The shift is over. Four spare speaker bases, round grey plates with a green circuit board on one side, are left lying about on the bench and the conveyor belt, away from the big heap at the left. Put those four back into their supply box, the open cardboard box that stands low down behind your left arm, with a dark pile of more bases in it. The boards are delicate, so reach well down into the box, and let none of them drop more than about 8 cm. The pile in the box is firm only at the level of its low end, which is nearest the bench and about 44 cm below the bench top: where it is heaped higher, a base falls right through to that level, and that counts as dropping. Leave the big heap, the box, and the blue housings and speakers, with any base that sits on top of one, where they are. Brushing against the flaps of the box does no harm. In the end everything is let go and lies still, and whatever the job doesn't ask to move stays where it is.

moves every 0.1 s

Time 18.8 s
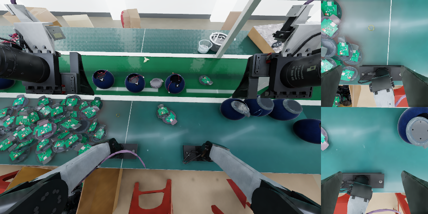C567 R572563290500588548600499502087 L434564291501589546600500499087

R500509500 L504509501499499500500
R500519500500498500500 L508518502499498499500
R500536501500496500500 L517535503498495498500
R500546501500495500500 L523545503498492497500
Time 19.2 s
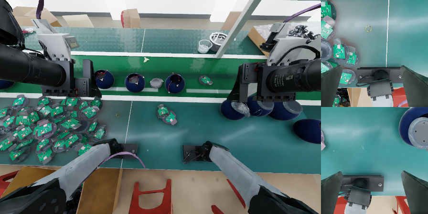C567 R573572291500589546600499504087 L438572292502590544600499497087

R502560508499492500500 L531559504497488497500
R504568516499489501500 L534567506497484497500
R507568530497484501500 L539570510497481497495
R509563541497481502500 L541568514498479497495
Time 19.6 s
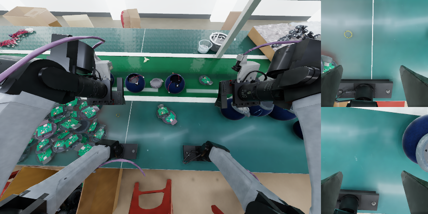C567 R576594299496589545599498514087 L452595295503591541600496502084

R513553555498479502495 L546561521500478497495
R514547560497478503495 L549557526500477498500
R516537566499477503495 L555549530501478498500
R519526574502476503500 L558544531503479498500
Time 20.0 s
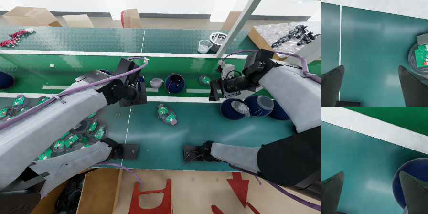C567 R581614318484592535594503533081 L472614304499591541599494514081

R523516582507476502500 L559535529505480498500
R524515584509475502500 L559528528506481497500
R522516579509477503500 L554516527508484496500
R521516574508478503500 L549509525509486496500
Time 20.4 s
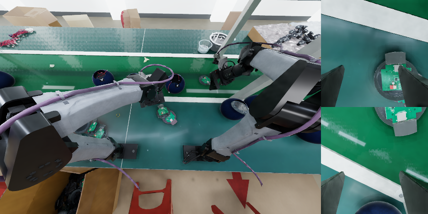C567 R589622343475591533584504554081 L492626310495591542597494525081

R517512561507481503495 L535504518508488497495
R515510553508483503495 L526501515507490497495
R511505539507487503500 L514498512506492497500
R508502531506491502500 L509496511505495498500
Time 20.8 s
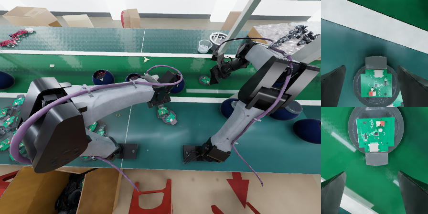C567 R594627357469590531576504565076 L499628312493590544595492531076

R505499519505494502500 L505495509504496499500
R502497513505496502500 L505495509504497499500
R500496508504498502500 L505496508504498499500
R501497507503499502500 L505496507503498499500
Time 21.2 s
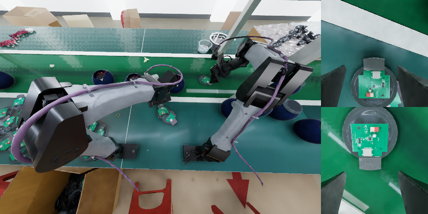C567 R594628360467589531573503568076 L499627313493589545594490533076

R501497506503499502500 L504497506503499499500
R501497506503499502500 L502498504
R501498505
R501499503
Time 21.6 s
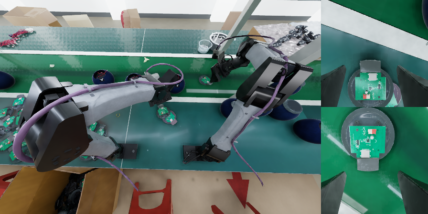C567 R595627361466588533572502569076 L500627314493588547594489534076

hold
hold
hold
hold
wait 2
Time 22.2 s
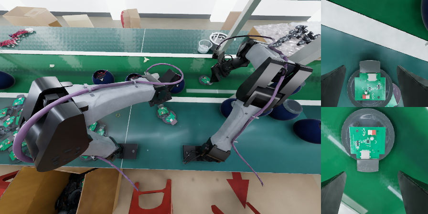C567 R595627362465588533572502569076 L500627315494588548594489534076

R498507497500502500500 L500508495500500501484
R496515494 L501516492501500501484
R494522489498503501500 L500521489500500502487
R493519488497503501500 L497523489499499503500
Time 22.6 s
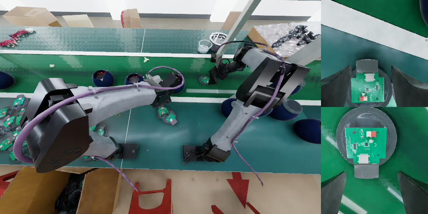C567 R595633362466587534572501569076 L502629313495587550594487532059

R495511492498503501500 L497522492499498502500
R496508494 L497522493499498502500
R496509495 L497521493498499502500
R495512494 L497520493498499503500
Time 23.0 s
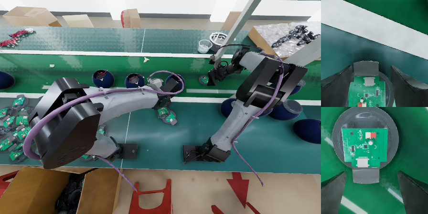C567 R595637362466587535573501568076 L503635312495586550594487533057

R495510493498502500492 L496515494498499503500
R495507492497502501492 L495510495
R495504492497501501490 L495507496
R495503493497501501494 L495507496
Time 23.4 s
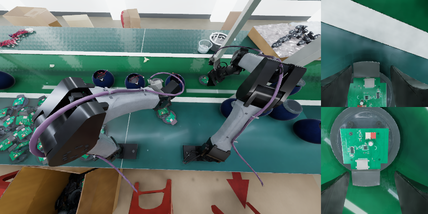C567 R594638362466587536573501568065 L503636312494587550594488533057

R495503493497501501488 L495507496499499501494
R495503493498501500491 L495507496499499501494
R495503493498501500486 L496506497499500501490
R497500496499501500490 L498504499499500501493
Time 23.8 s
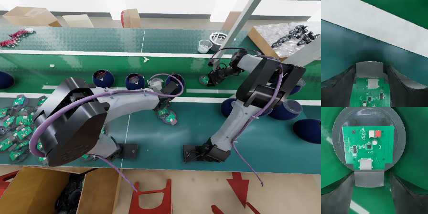C567 R594640360466587534574502568051 L502637311493587549594488533048

R499497498499501500487 L499503499499500501491
R500497498499501500492 L499502499500500501495
R500497499500501500460 L500500500500500500460
R500497499500500499461 L500500499499500500460
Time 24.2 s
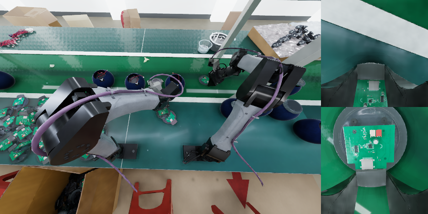C567 R594640360466588534574503567038 L502638311492587549594489534038

R500497499500500499462 L500500499499500500463
R501497501500500499462 L500500499499500500463
R501487501501500499462 L500490499499500500463
R501477501 L500480500
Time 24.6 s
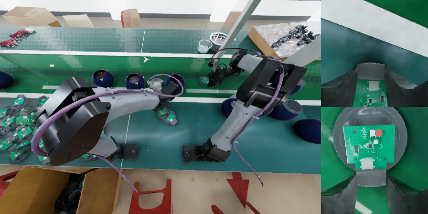C567 R593639358465588532575505566038 L501638310490587548594492534038

R502463504 L503465502
R504450510505500498490 L508451506503501496490
R506448517508499497490 L512448510506501493490
R506453518509499497490 L512453511506501493490
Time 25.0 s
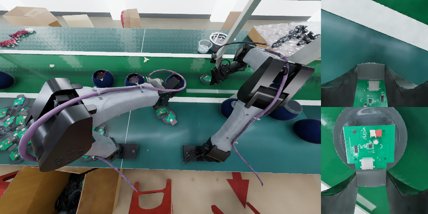C567 R593630356465589529575508566038 L500629309488588546594494534038

R504468515508499498490 L509468508505501494490
R503480512506499498490 L507478506504501496490
R503486510505499499490 L506482505503501496490
R503486510505499499490 L506482505503501496490
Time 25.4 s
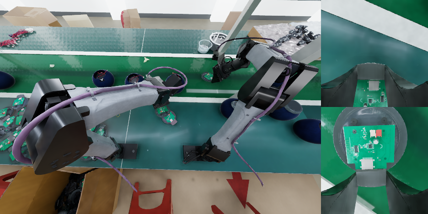C567 R593627357465589530575507566038 L500627309489588546594494534038

R503486511505499499490 L507482506504501496490
R502487511505499499490 L507482506504501496490
R502490509505499499490 L506484505503501496490
R500495505 L504490502502500497490
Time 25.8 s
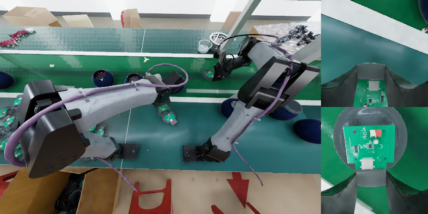C567 R594624359466588533575504566038 L502623311492587549593489534038

R500497503 L501497500
R500497503
R499497502
R499497502
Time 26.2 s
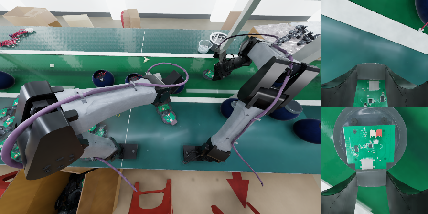C567 R594624359466588534575503566038 L502622311493587549593489534038

R499498501
R500498500
hold
hold
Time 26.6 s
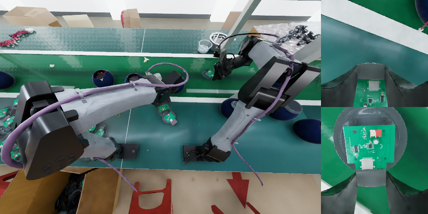C567 R594623360466588534574503567038 L502622311493587549593488534038

hold
R500502499
R500502499
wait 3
R494502491 L489498502499498501490
R488502483499499500490 L479495505499495501490
R477501465498498500490 L459489508500490501490
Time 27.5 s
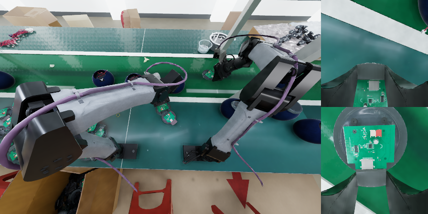C567 R593623357466587535574502567038 L499621311492587548592489537038

R469500454498497500490 L442485511500485501490
R459501439498495500490 L424479507500480502490
R456502431498494500490 L415476504500477502490
R452504425497493500490 L410474495500475503490
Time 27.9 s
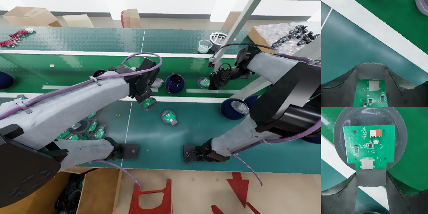C567 R580621337465587534571501570038 L475613314480587545581489558038

R451505426498492500490 L410473488500474503490
R444506432498488500490 L413473476499473503490
R439507437497485500490 L416472468499472503490
R432508447497480500490 L418474461498470504490
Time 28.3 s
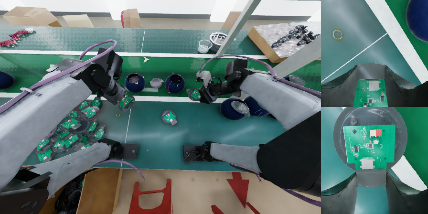C567 R559620315460587530559499581038 L446603305465587534557491582038

R428509453496478500490 L419475459496468504490
R424509460495477499490 L418480458494466504490
R423510464495477499490 L417480459493465503490
R423510469495479498490 L418486456491466501490
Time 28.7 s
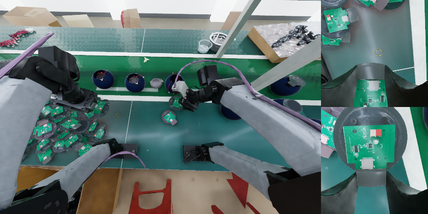C567 R530619304451586516528498596038 L418597290454588510516498599038

R424511471494481497490 L419491453488468498490
R424511485494485496490 L424500447486471494490
R423510501494489496490 L429504442487473491490
R424510518497494496490 L439505433490475489490
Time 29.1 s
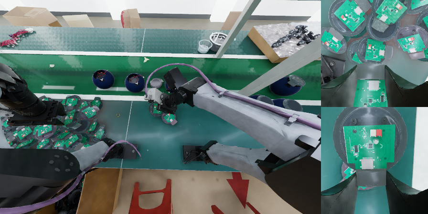C567 R506620299449586503505500600038 L395597274459590483479509597038

R426513524497496497490 L446505427492475488490
R447528520497499496490 L456507420494477488490
R465542514498501496490 L462510417496478489490
R487546505497503495490 L471515414497480491490
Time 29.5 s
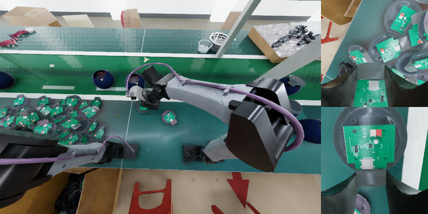C567 R483626306448585500498499600038 L378600244482592465446520582038

R497544500497503495490 L474518413498482494490
R504539496497503494490 L480524413498484497490
R507539493495503493490 L484528412498486499490
R508533492495502493490 L491535413496489501490
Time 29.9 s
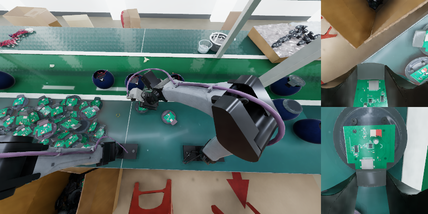C567 R482632308447585501499498600038 L369607215488591459427520566038

R508527492495502493490 L497543414495491501490
R508522492496502494490 L506555420494493499490
R507521493496502494490 L511563424494494498490
R507521493496502494539 L516574434495495496490
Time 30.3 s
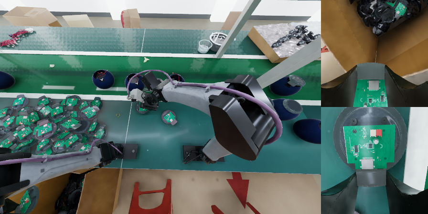C567 R482634308447585500499499600040 L366622186484585450418517554038

R507521493496502494539 L520581441495496495490
R506518494497502495533 L520591456497498494490
R505512496498502496500 L520597467498499493490
R502495499 L517602481501500492490
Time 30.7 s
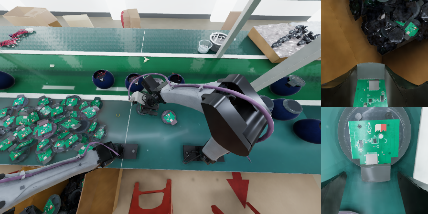C567 R483638306451587499500502600075 L367645171484581443415518549038

R500481501 L515604491502501492490
R498464502 L513605497502501493490
R493447507503499503500 L512605499503501493490
R489444511505499506500 L511604499503501493490
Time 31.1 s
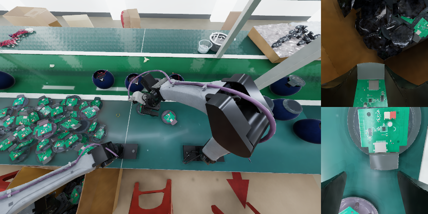C567 R487636303457590493502508600075 L369679169487582444416521550038

R487447512507499507500 L505600494501500496490
R490462509506499506500 L502597492
R493474507505499505500 L503598493500500498490
R494479506504499504500 L506593494
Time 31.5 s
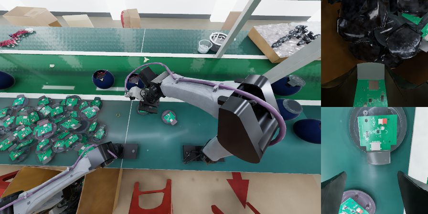C567 R485627305455589496501506600075 L367711168488582444417522551038

R494480505504499504500 L507587496500501497490
R493479506504499505500 L506571496
R493479506504499505500 L506559496
R494482505504499504500 L506543497
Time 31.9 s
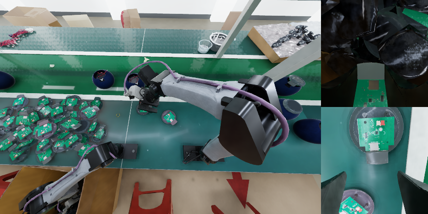C567 R484625306454589497501504600075 L366737166487582444418523552038

R496488503503499503500 L508534498
R498495501 L511523500
L512516502
L513512502
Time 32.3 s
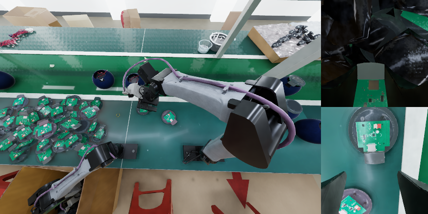C567 R484622306452588499501502600075 L365741166487582444418523552038

L513512502
L513512503501500497490
L514512503501500497490
L513511503501500497490
L509507502
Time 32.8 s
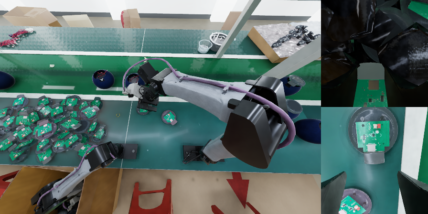C567 R483622306452588499501502600075 L368743166489582444418524552038

L503502500
L499499499
L498498498
L498499498
L498499499
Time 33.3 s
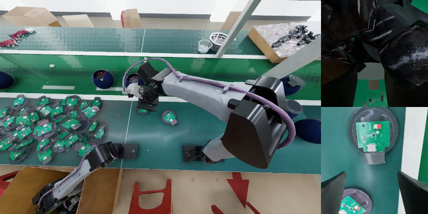C567 R483622306452588499501502600075 L369744166489582444418524552038

hold
hold
hold
R510496502499504499500 L500499500500499500539
